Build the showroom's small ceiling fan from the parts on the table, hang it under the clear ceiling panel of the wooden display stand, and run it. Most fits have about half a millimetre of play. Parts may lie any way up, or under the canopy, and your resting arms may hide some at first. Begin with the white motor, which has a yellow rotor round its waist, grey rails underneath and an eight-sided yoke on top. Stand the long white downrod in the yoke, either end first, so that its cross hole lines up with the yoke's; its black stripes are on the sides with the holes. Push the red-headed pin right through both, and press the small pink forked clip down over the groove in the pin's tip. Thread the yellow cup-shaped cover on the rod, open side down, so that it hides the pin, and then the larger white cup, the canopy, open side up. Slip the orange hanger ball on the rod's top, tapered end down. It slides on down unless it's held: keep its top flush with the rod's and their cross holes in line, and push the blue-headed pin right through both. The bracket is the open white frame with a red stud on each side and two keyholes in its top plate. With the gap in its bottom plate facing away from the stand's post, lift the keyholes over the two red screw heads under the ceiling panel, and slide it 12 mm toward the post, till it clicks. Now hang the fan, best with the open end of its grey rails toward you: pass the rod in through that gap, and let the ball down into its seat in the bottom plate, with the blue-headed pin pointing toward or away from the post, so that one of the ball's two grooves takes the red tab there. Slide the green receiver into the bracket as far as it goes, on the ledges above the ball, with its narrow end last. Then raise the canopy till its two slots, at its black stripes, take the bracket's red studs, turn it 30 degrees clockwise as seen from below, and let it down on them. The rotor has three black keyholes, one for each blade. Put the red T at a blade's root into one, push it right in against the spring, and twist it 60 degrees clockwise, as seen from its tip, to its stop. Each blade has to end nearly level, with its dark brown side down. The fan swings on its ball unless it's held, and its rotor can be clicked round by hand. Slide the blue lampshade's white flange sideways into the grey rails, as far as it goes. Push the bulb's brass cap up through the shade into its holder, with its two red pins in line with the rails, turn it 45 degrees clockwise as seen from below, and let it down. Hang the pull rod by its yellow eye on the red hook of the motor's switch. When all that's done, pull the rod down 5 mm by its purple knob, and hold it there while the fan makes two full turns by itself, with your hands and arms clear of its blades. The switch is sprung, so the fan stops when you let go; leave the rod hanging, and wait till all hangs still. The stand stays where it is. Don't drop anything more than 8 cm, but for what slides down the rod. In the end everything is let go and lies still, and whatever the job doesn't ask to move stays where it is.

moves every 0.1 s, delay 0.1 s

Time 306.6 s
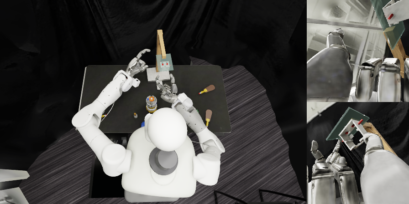C570 R520723373488428568599499517065e596767276 L495709388590458491511502599092e412724301

L481591486506498532500e485494487
L473597479505500533500e484494485
L464597472504502533500e485493484
L458591467503504531500e485492485
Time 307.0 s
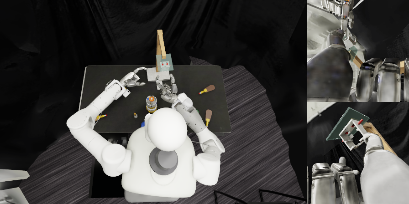C570 R520723373488428568599499517065e596767276 L486749380599507490510500600092e406721295

L455580465501505528500e487493486
L458566465500506523500e490494487
L466547471500505517500e493495491
L479526483500503510500e496497494
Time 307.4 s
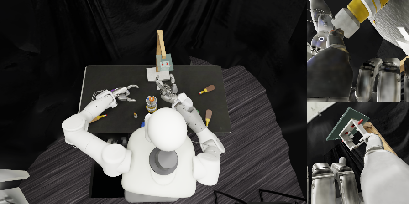C570 R520723373488428568599499517065e596767276 L468782364588545482517505598092e401719289

L492508495500501503500e499500498
hold
hold
hold
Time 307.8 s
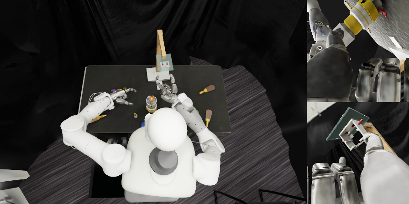C570 R520723373488428568599499517065e596767276 L464786361584550481518506598092e401718289

hold
L520507496502506504500e506502509
L562520489507518513500e521505528
L587522485513525518500e532504540
L568513488513520514500e528500532
L527504496506508506500e512499513
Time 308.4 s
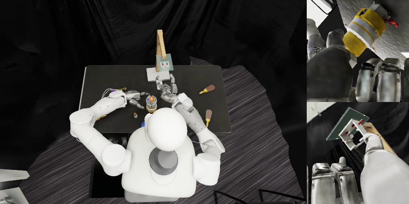C570 R520723373488428568599499517065e596767276 L489794357566568468543501591092e408719299

L504500500
hold
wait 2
L502505497
L505510495
